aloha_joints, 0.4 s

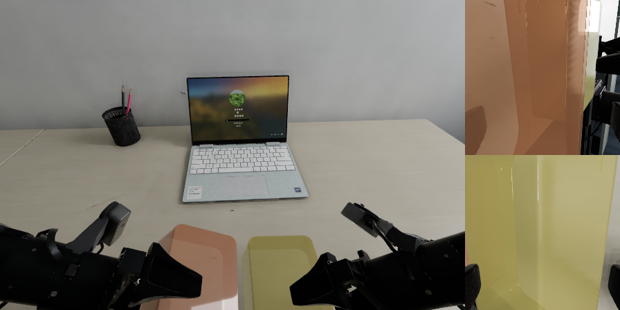R joints 9 101 -23 82 43 -68, 182 -120 55, -1 69 -72, 1 -72 -69, 98. L joints -13 103 -22 -91 57 72, 178 80 89, 0 -85 -52, 1 -52 85, 99. Camera 96 1 392, 77 1 -64, 0 -100 -1
[-0.220, 1.789, -0.388, -1.588, 0.986, 1.254, 0.99, 0.160, 1.766, -0.396, 1.433, 0.756, -1.191, 0.98]

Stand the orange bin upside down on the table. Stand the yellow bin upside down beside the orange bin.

[-0.188, 1.753, -0.390, -1.480, 0.880, 1.179, 1.00, 0.160, 1.766, -0.396, 1.433, 0.756, -1.191, 1.00]
